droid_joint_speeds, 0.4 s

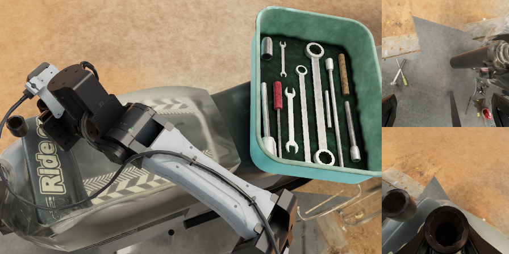R joints 43 119 123 -42 0 0, 424 84 153, 59 54 -60, 68 -74 0, 30. L joints 13 78 98 -83 5 13, 280 358 168, 46 1 -89, -1 -100 -2, 98. Camera 60 -7 752, 42 -24 -88, -26 -96 13

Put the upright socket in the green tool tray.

[-0.06, 0.15, 0.59, -0.44, -0.06, -0.05, 1.00, 0.00, 0.00, 0.00, 0.00, 0.00, 0.00, 0.00]
